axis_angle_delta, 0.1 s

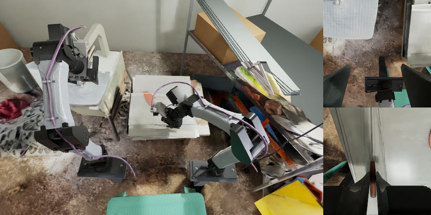R 196 -52 75, 1 46 -89, 99 -11 -5, 10. L 277 318 311, 48 1 -88, 2 -100 -1, 87. Camera -173 2 879, 51 0 -86, 3 -100 2

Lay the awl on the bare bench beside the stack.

right position: 0.7 0.5 1.4; rotation: 0.55 -0.83 0.03 3.3; gripper: 0.0
left position: 0.0 0.0 0.0
